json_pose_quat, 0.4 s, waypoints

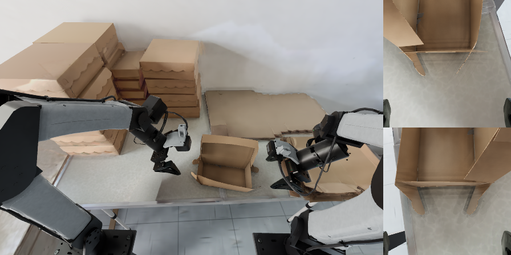R 198 -253 77, 7 61 -79, 99 -14 -2, 97. L 237 49 86, -8 -60 -79, -99 12 1, 97. Camera -82 -12 572, 69 4 -72, 3 -100 -3
{"right": {"position": [0.198, -0.253, 0.077], "rotation": [0.219, -0.718, -0.618, -0.236], "gripper": 0.097}, "left": {"position": [0.237, 0.049, 0.086], "rotation": [0.244, 0.630, -0.708, 0.208], "gripper": 0.097}}

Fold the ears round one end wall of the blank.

{"right": {"position": [0.199, -0.233, 0.030], "rotation": [0.213, -0.725, -0.609, -0.242]}, "left": {"position": [0.241, 0.026, 0.037], "rotation": [0.247, 0.619, -0.718, 0.199]}}
